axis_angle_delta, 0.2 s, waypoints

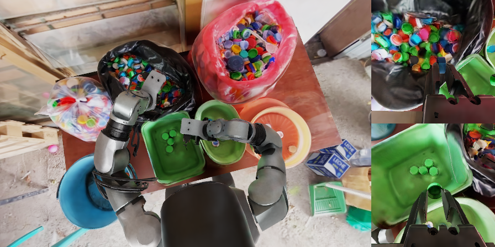R 225 -22 100, 18 53 -83, 92 -40 -5, 23. L 367 62 145, 30 -25 -92, -68 -73 -2, 11. Camera 160 7 724, 16 -4 -99, -25 -97 0

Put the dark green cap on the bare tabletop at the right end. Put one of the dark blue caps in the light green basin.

right position: 0.2 -5.1 3.2; rotation: 0.48 -0.05 -0.88 17.7; gripper: 1.6
left position: -3.3 -4.3 1.4; rotation: -0.13 0.00 -0.99 11.5; gripper: 0.0
